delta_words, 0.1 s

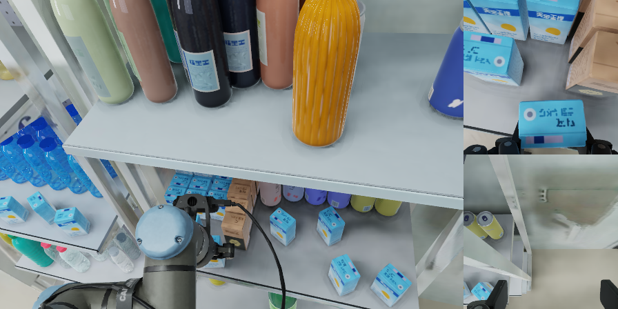R 424 339 203, 14 88 46, 96 -2 -26, 88. L -135 688 314, 5 94 33, 99 -1 -10, 50. Camera 757, -9 75 66, 99 12 0

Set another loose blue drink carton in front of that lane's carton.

L left 31 down 1 away 13 tipaway 2 cw 5 close 40
